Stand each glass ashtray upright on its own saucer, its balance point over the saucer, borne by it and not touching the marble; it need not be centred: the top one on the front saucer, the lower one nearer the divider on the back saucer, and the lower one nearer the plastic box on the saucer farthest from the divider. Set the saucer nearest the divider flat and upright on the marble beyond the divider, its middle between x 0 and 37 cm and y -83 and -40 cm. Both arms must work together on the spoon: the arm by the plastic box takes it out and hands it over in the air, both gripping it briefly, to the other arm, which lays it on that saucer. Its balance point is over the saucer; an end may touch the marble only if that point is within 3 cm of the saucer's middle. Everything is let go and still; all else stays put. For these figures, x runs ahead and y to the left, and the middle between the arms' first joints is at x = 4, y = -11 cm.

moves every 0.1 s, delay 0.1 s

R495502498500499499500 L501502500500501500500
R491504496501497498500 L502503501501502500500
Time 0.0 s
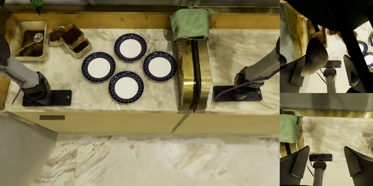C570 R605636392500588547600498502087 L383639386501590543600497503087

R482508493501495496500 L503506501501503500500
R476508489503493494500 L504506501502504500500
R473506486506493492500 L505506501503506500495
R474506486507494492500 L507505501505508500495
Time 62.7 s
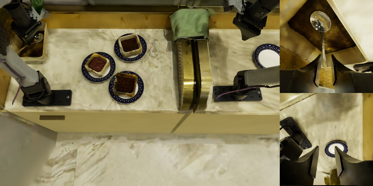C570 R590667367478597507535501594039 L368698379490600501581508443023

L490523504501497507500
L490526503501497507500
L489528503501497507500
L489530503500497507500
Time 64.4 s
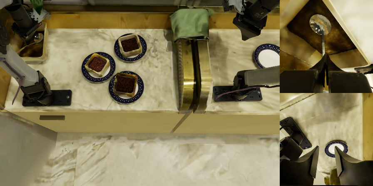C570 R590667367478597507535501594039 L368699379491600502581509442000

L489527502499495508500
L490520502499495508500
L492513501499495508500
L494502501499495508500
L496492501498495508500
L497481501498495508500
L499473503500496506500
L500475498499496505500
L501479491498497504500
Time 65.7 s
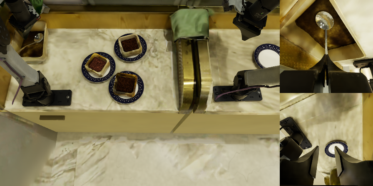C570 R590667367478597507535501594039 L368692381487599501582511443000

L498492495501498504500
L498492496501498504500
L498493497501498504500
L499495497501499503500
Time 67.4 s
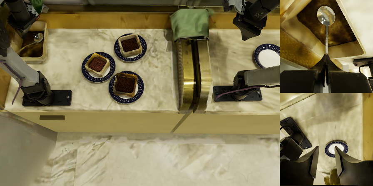C570 R590667367478597507535501594039 L368690380483599501582514445001

L496504496512503495510
L493504501518505494500
L493506505523507493513
L494507511525509492509
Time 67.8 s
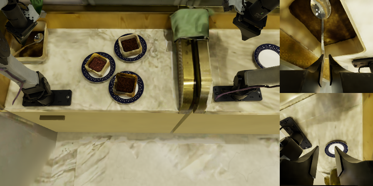C570 R590667367478597507535501594039 L367691373486599507583515446013

L495515519521509494506
L495519525515508496500
L496519528511507498500
L496517527509505498500
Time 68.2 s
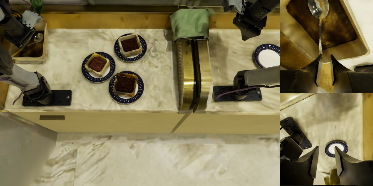C570 R590667367478597507535501594039 L366695371492598519582518445020

L496518525507504498500
L497517522506504498500
L497513520506504499500
L498511518506503499500
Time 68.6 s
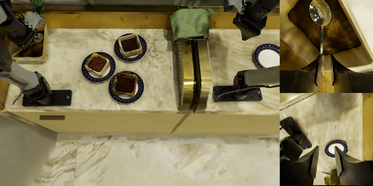C570 R590667367478597507535501594039 L365699374493597522581519444020

L497511518505503499500
L497511517504503498500
L498512516504503498500
L499513514503503498500
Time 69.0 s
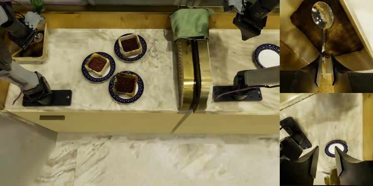C570 R590667367478597507535501594039 L365701375492597524581521445020

L500514513502503497500
L500513512502503497500
L499509514504503498500
L499507514504503498500
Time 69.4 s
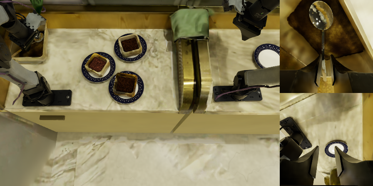C570 R590667367478597507535501594039 L365703376492597523581519444020

L500506513504503498500
L500506513504503498500
L500506513504503498500
L500506513504503498500
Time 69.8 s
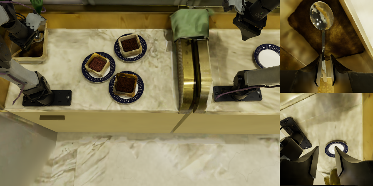C570 R590667367478597507535501594039 L365703376492597523581520444020

L500505511503502498500
L499503507
L499501505
L499499503
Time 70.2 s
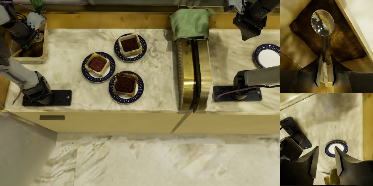C570 R590667367478597507535501594039 L365705379495596526580520443020

hold
hold
hold
L499499500500500501494
L499499500500500501494
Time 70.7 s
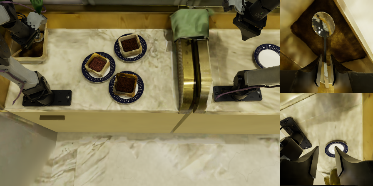C570 R590667367478597507535501594039 L365705379495596526580520443020

hold
hold
hold
hold
L499499500500500500485
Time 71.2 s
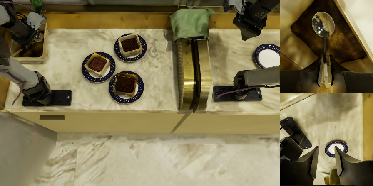C570 R590667367478597507535501594039 L365705379495596526580520443015

L499499499500500500485
L499499500500500500493
L500499500500500500492
L500499500500500500492
L500493498
L500487496
L501475493
L502463491
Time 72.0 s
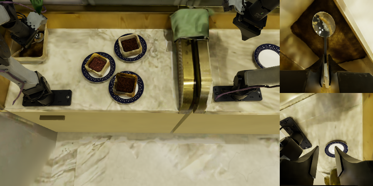C570 R590667367478597507535501594039 L365704379495596526579520442008

L502457489
L504458485
L505468483
L506476483496499498492
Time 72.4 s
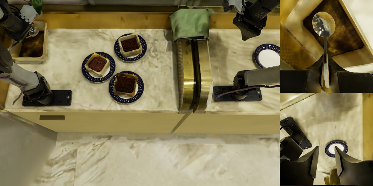C570 R590667367478597507535501594039 L364693379493595530579523443008

L505485486497499498492
L504490489
L503492491
L503492494
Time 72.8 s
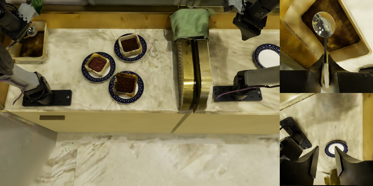C570 R590667367478597507535501594039 L365690376494596527579521443008

L502492495
L502493497
L501495499
L501498500
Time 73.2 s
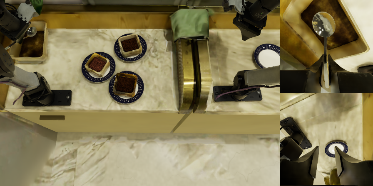C570 R590667367478597507535501594039 L365688375494596527580521443008

hold
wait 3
R497500499500497500500 L508498500
R493500497500493499500 L515497499
R487500495500487499500 L527495498501498500492
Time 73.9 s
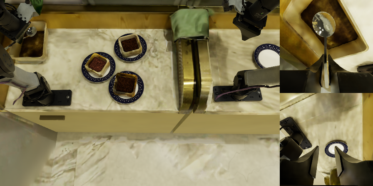C570 R589667367478597507534501594039 L366687375494596527580521443008

R482500492500482498500 L536494496501496500492
R480500490500479497500 L539496493499494499492
R480500489500478496500 L537499489498492500492
R481500488500477496500 L534502487496490500492
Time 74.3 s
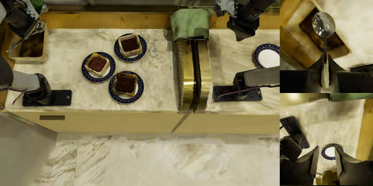C570 R582667366478597503516500599039 L378683376498595532579522442008

R482500488500477496500 L533503488497490501492
R482500488500477495500 L531503489497489502492
R482499488500476495500 L530502491498489502492
R483499488500476495500 L529502492498489503492
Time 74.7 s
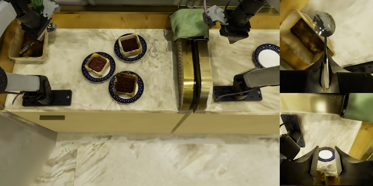C570 R574667362479598499491499600039 L392682374499595531580519444008

R483499490501476495500 L528500495499489503492
R482498491501476495500 L530499498500489503492
R482498491501476495500 L531499502501489503492
R482497491501477495500 L533502503501489503492
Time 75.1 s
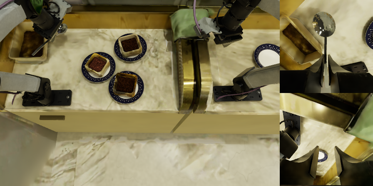C570 R567668358483598494465500594039 L404681372499595531582518447008

R482498490502477495500 L535504504500488503492
R482497490502478495500 L536504505501488504492
R483497490503480495500 L537504507501488504492
R488497494502486496500 L526505506501489504492
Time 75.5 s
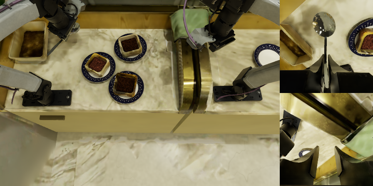C570 R559668354488599491444501583039 L418680373499595531585517450008

R489498494503488496500 L526505506502490504492
R487498494504489496500 L529506506502490504492
R486498493504489497500 L530506506502492504492
R485497493504490497500 L532507505502491504492
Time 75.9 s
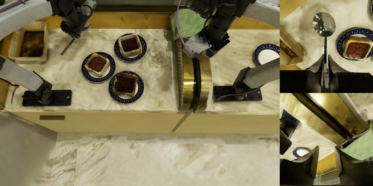C570 R555668351492599491432501573039 L430680374498595532587517454008

R483497493504490497500 L533508504502491505492
R482498492505490498500 L534508504503491505492
R482499491505491498500 L535509502503491505492
R481498491505491498500 L534510500503491505492
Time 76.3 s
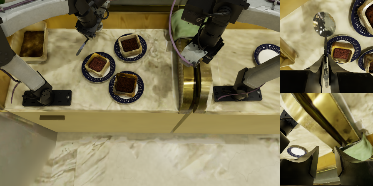C570 R550668347495600492422502563039 L443681374498595532589516458008

R479498492505491499500 L533510499503491505492
R476498490506490499500 L534511498503491505492
R475499488506489499500 L534513497502491506492
R475499489506490499500 L530513497502492506492
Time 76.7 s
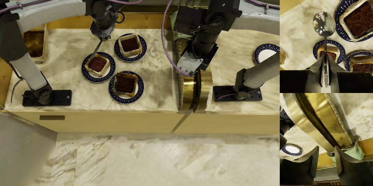C570 R544668342499600494414502552039 L457681372498594533591515462008

R472500490507489499500 L529514495503492506492
R469501489507487499500 L529514492503492507492
R473501491506488500500 L524514494503493507492
R469503492507488500500 L525515493503493507492
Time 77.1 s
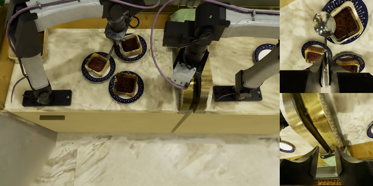C570 R536669337502600497408503539039 L470682370498594534593514466008

R464503492507488499500 L525517492503493507492
R469502495506490500500 L517515495503494507492
R466506496507492499500 L518517493503495507492
R465507497507493499500 L519517493503494508492
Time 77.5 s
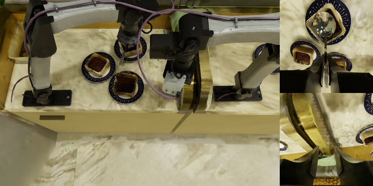C570 R528671333504600501404504529039 L480683366498594534594513470008

R456509496508492499500 L524517493504494508492
R455513497508493498500 L525519491504495508492
R456513500508494499500 L519520491504495509492
R458512502508494499500 L514518494504495509492
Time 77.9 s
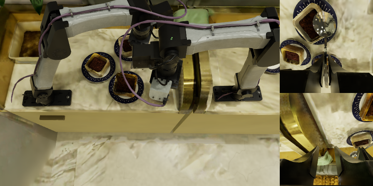C570 R516674331506600506403505524039 L491684363498594535595512473008

R471508503507495499500 L505517497504495509492
R475507503506495499500 L502517498503496509492
R478506503506495498500 L501517498503496509493
R478507502505495498500 L503518498503497509492
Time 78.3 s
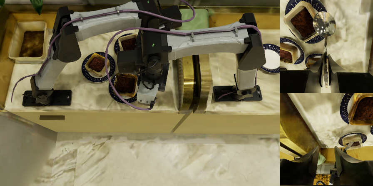C570 R506677332506599510402504521039 L497685361497594535596512476008

R486507502505496497500 L500519498503498509492
R492506502505496496500 L497519498503498510492
R492504502505497496500 L496518499504498509492
R492504502505497496500 L497518500504498509493
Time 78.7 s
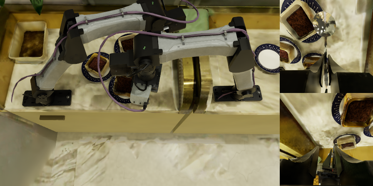C570 R500678332505599512402502519039 L500685360496594535597512477008

R493506502505497495500 L497518500504499509492
R497506502504497495500 L497519500504499509493
R496505502504497495500 L496519500503499509493
R496505502504496495500 L496519500503499509493
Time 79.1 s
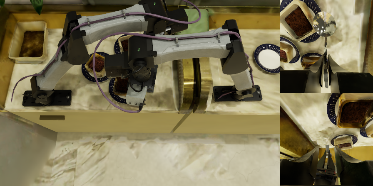C570 R497679332505599513402502518039 L501685360496593535597512478008

R497504502504497496500 L496518501503499509493
R501505502504497495500 L494519501503499509493
R503504502504497495500 L493519501503500509493
R503504502504497496500 L493519500503500509493
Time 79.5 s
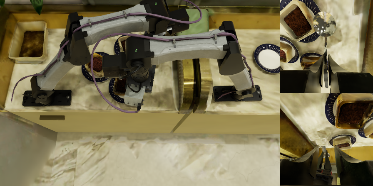C570 R495680332505599514402503518039 L502685360496594535597512479008

R502503502504498496500 L493519500503500509493
R502503502503498496500 L493517500503500508493
R502503502503498496500 L494512501502499506493
R502502502502499497500 L495505502502499503493
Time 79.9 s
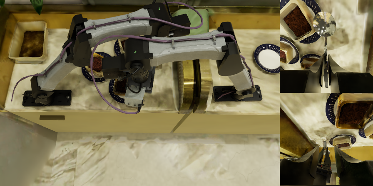C570 R496680332507599516401504516039 L501689360491592537596518479008

L496502502
L497502501
hold
hold
